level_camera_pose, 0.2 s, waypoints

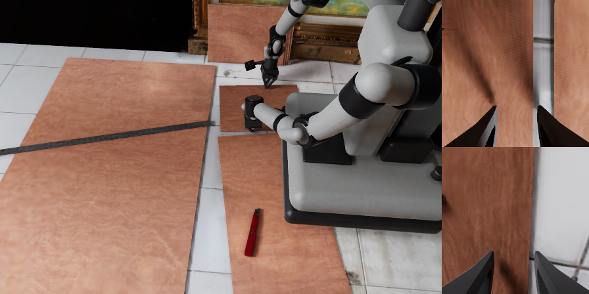R 208 1091 1194, -7 98 -17, -2 17 99, 34. L 132 1092 943, 6 98 17, -2 17 -99, 34. Camera 1110, 0 79 61, 100 0 0
R552773549493598483498517599034 L533773486506598517498517401034

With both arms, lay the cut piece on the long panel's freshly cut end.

R552774549494598482497518598035 L533774486507598517498517401033
